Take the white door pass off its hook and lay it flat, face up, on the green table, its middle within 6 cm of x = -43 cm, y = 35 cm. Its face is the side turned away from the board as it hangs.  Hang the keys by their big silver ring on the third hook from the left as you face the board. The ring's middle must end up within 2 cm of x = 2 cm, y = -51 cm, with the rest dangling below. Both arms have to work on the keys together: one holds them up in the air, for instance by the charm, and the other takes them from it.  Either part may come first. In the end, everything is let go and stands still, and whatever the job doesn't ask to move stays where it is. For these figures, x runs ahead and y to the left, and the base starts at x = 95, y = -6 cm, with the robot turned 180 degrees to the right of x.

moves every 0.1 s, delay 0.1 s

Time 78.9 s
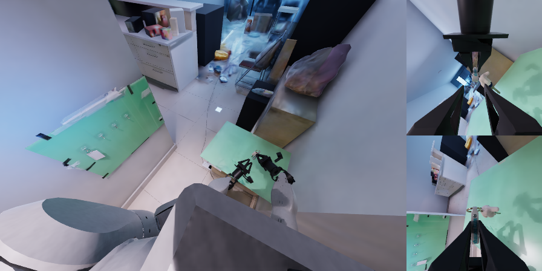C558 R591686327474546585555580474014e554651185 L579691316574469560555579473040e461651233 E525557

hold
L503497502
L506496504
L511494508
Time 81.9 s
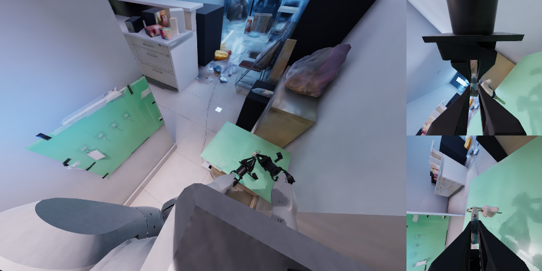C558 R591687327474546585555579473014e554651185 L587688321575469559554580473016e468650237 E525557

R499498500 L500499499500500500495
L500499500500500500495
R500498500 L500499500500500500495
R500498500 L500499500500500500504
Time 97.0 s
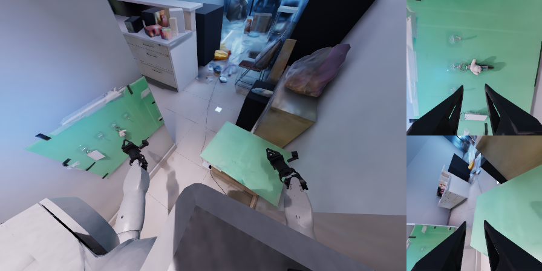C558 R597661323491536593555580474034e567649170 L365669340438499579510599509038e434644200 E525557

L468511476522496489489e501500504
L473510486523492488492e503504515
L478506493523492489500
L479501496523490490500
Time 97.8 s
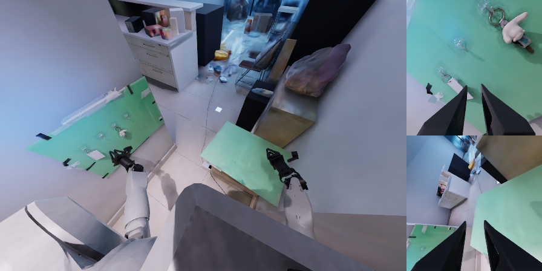C558 R597661323491536593555580474034e567649170 L345675329415479549523569569027e444649216 E525557

L498500499518481488500
L499501501518481488500
L501502502518482487500
L500502501518482487500e537497554
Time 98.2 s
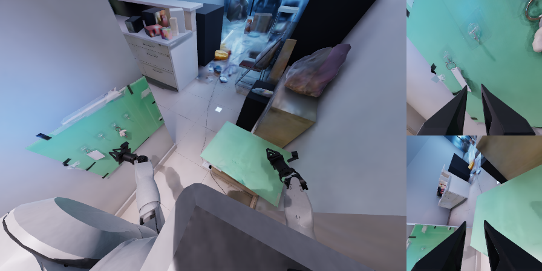C558 R597661323491536593555580474034e567649170 L343674329404484524513549586027e454651229 E525557

L500501500517482488500e537493559
L501503500519480487500e536489564
L503504502521478485500e534485569
L502503502523477484500e531480573
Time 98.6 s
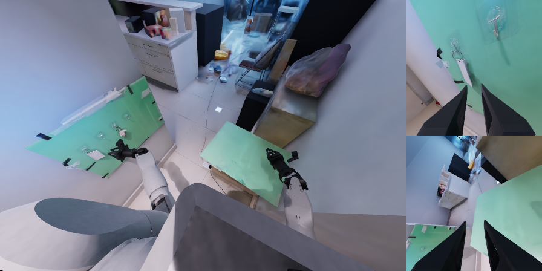C558 R597661323491536593555580474034e567649170 L341674327400496498497528596027e465649249 E525557

L501503501524475483500e527475577
L499503501521479488500e520475568
L497503501519482492500e514476560
L494502501511492501500e506484538
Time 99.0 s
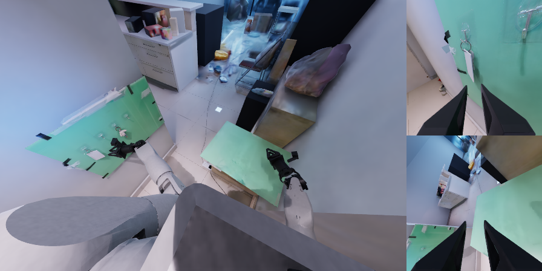C558 R597661323491536593555580474034e567649170 L340676326403512477478509597027e471645266 E525557

L490499502504500509500e498493516
L492500501498504510500
L493504493496503507500
L494501494497502504500e500497504
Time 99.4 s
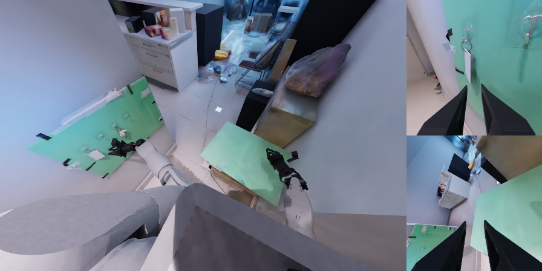C558 R597661323491536593555580474034e567649170 L338676326402502479479504598027e471642273 E525557

L495498497e503495509
hold
L503497507
L501499502
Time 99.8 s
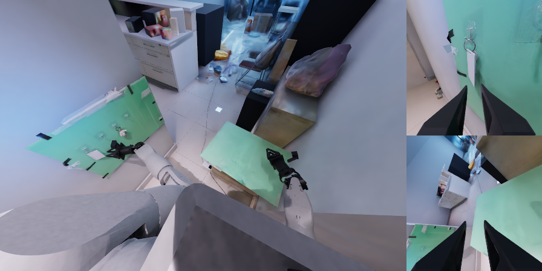C558 R597661323491536593555580474034e567649170 L337676326402500480480505598027e471642273 E525557

hold
L499499498
hold
hold
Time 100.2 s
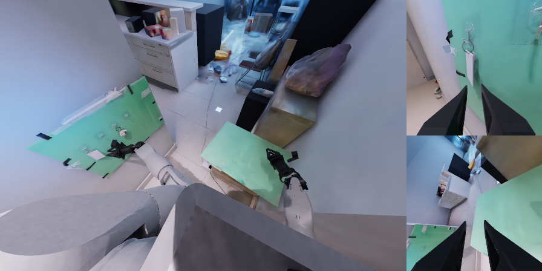C558 R597661323491536593555580474034e567649170 L337676326402500480480505598027e471642273 E525557

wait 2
L494501500498498500500
L487504500495496499500
L482503499495496499500e488489526
L480497499497497500500e491487529
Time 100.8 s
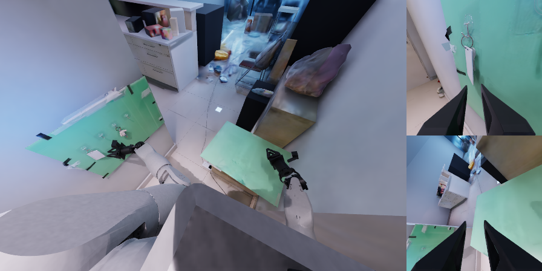C558 R597661323491536593555580474034e567649170 L333679324403500477477511597027e469641276 E525557

L491496503
L494495508
L492497501e499491514
L492499498e499490515
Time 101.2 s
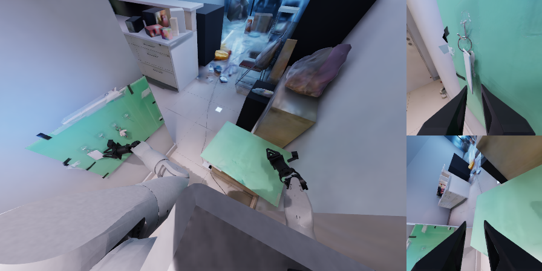C558 R597661323491536593555580474034e567649170 L329678325403499476476511596027e467638283 E525557

L493498496
L495494503
L494496499500500500494
L494497495499500500494
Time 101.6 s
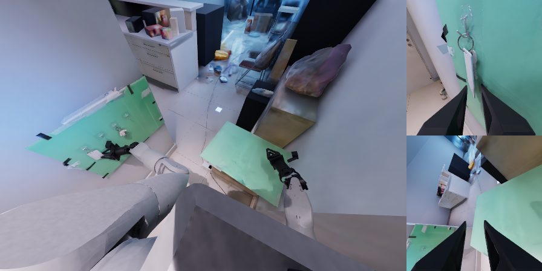C558 R597661323491536593555580474034e567649170 L327678323403500475475511596025e466637285 E525557

L495497497
L497497499e500496505
L498497499e500496505
L498498498
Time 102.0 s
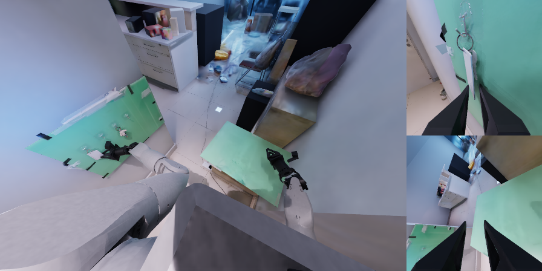C558 R597661323491536593555580474034e567649170 L326679321403500475475512596021e466637286 E525557

L499495503
L499496503
L498497501
L499498500
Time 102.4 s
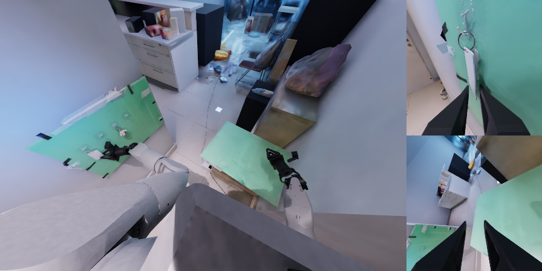C558 R597661323491536593555580474034e567649170 L326678322403500475475512596021e466637286 E525557

hold
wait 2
L501499498500500500495
L502499496500500500495
L503499496500500500491
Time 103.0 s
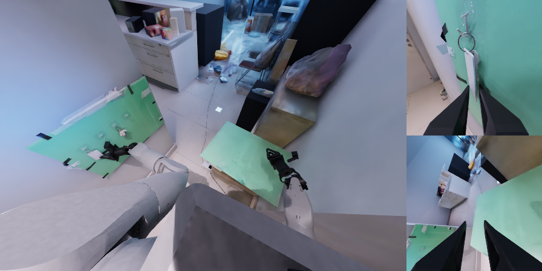C558 R597661323491536593555580474034e567649170 L325678321403500474475512596018e466636286 E525557

L503499495500500500493
L504501495500501499494
L504501495
L503501497500501500495
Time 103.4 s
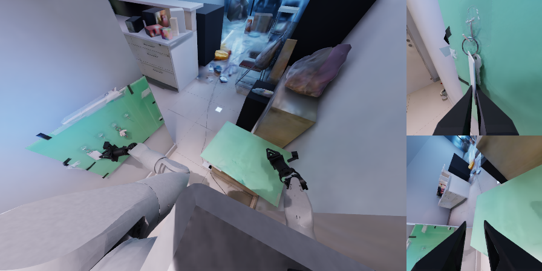C558 R597661323491536593555580474034e567649170 L326676320403499474474511596006e467637286 E525557

L502502500500501500495
L500501502
L500502503
L500502503
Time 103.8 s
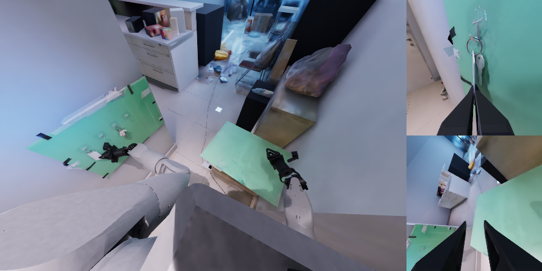C558 R597661323491536593555580474034e567649170 L326676319404499473473510596002e468637285 E525557

L500502503499502499505
L501498503
L501494502
L501491502
L500488501
L504490501
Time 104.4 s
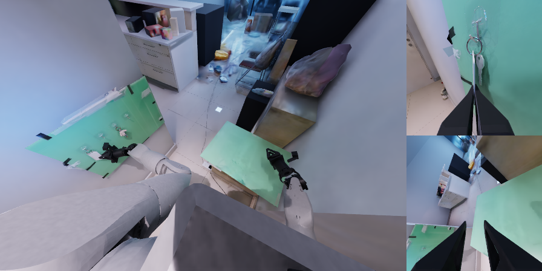C558 R597661323491536593555580474034e567649170 L327676318403501475475512596002e469637285 E525557

L506491502
L508492502
L509494500
L510495498
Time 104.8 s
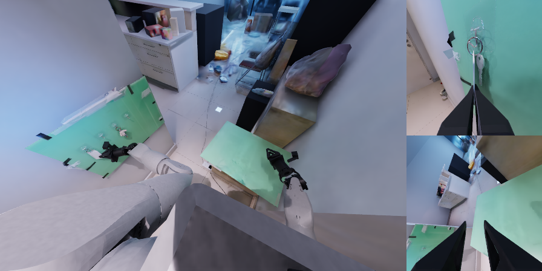C558 R597661323491536593555580474034e567649170 L329674319403500476476511596002e471636285 E525557

L510496498
L507496499e506495504
L504495499e504495505
L502495498
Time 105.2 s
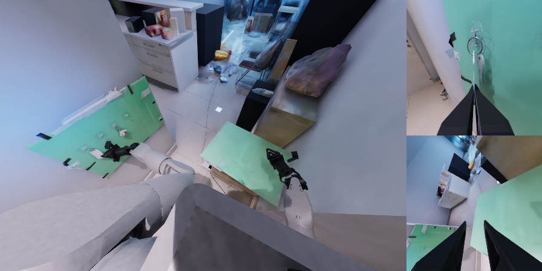C558 R597661323491536593555580474034e567649170 L331674321403501477477512597002e474636285 E525557

L501495496
L500496496
L500496496
L501497497
L500497497
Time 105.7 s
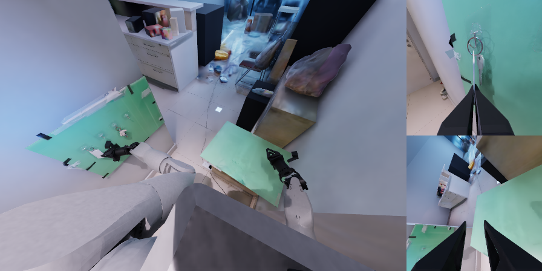C558 R597661323491536593555580474034e567649170 L331673320403500476476511596002e474635285 E525557

L500498498
hold
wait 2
L506510504498504503500
L512522508496508507500
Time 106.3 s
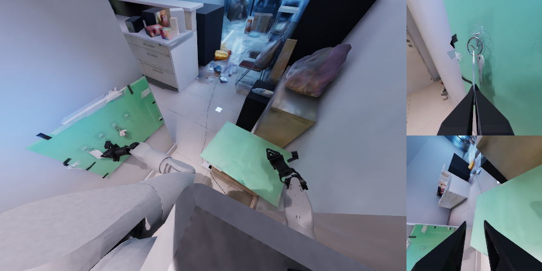C558 R597661323491536593555580474034e567649170 L331672320403498476476510597002e473637283 E525557

L525549513492517512500
L533567515489523517500
L535571514488528517500
L531566514488531515500
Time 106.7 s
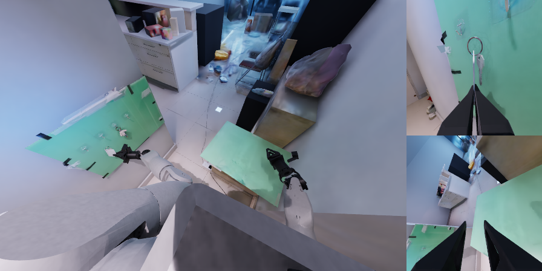C558 R597661323491536593555580474034e567649170 L345693329403477505501518598002e468642272 E525557

L519542512491533511500
L509523512493534506500
L503502508495533500500
L504493509495534495500
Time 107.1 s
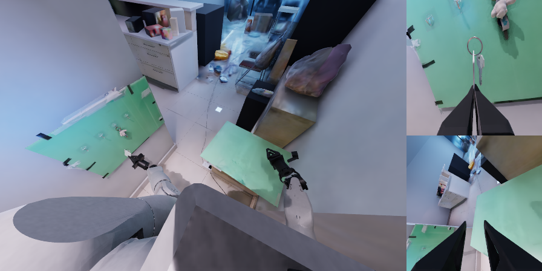C558 R597661323491536593555580474034e567649170 L352706335419471551543530585002e460648258 E525557

L507485509495537493500e492509435
L514486513494544492500e477508426
L517486513493548492500e461505424
L512486505492549492500e447502426
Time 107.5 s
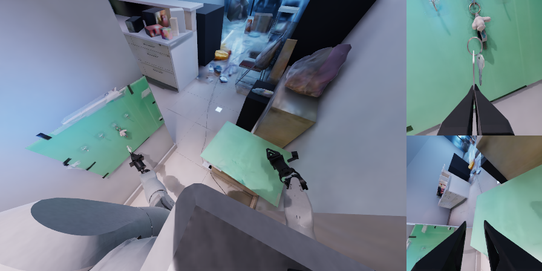C558 R597661323491536593555580474034e567649170 L357703341441479578573528562002e456650243 E525557

L519485507490551492500e439497432
L524480512490552494500e432493443
L533478514489551496500e434490454
L540480514488549497500e437487465
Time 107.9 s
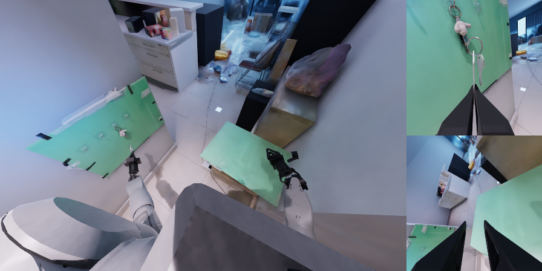C558 R597661323491536593555580474034e567649170 L364701343483491598595525519002e442650227 E525557

L546483513487543501500e449488474
L545485512487534504500e461489483
L546487513489525507500
L551489515490521508500
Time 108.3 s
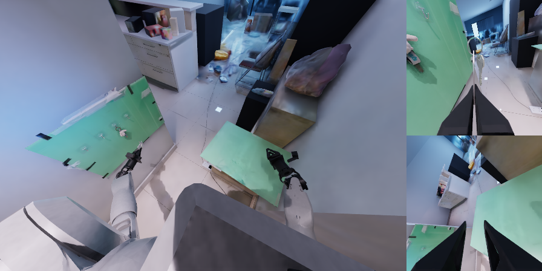C558 R597661323491536593555580474034e567649170 L380696347528506596592526471002e428647219 E525557

L564493515489519510500
L567493515489517511500
L573491516489515513500
L576493515489513515500
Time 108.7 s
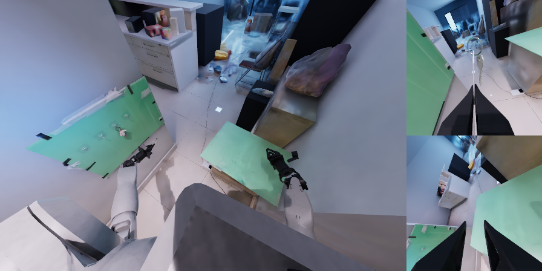C558 R597661323491536593555580474034e567649170 L410695354551530581574532441002e427647216 E525557

L582493515490512516500e501498497
L586493515490512516500e500499504
L586495513491513517500
L581493515493512517500
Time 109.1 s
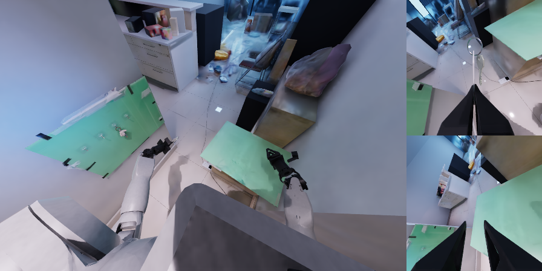C558 R597661323491536593555580474034e567649170 L446696357554555564554536424002e430647217 E525557

L581494515496512515500
L586495513498514514500
L583501509500513514500e505502529
L580503507502513513500e506502531
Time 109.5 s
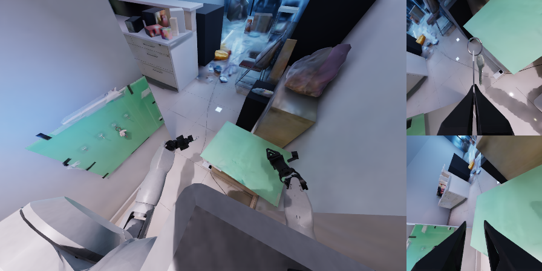C558 R597661323491536593555580474034e567649170 L480697360551569552531542415002e433649225 E525557

L578507504505514512500
L578511503506514511500
L579514499509514510500
L583516495511515508500
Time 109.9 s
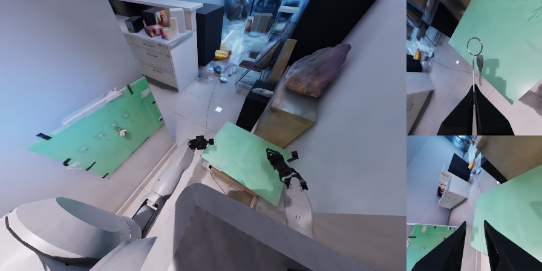C558 R597661323491536593555580474034e567649170 L512702360549572549505554416002e440650235 E525557

L583519491512515506500
L584523487513516505500e525499523
L583524486515517505500e526498525
L580525487516517506500
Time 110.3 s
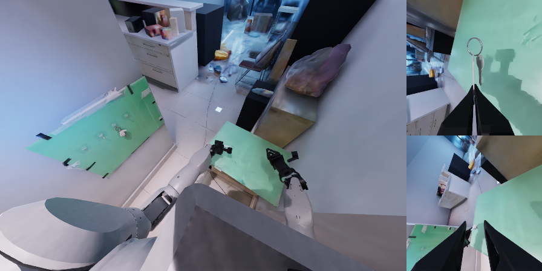C558 R597661323491536593555580474034e567649170 L547711353555566551481569430002e451651243 E525557

L579525489516516505500
L583523487516517504500
L575518487514515503500
L562515491511512503500
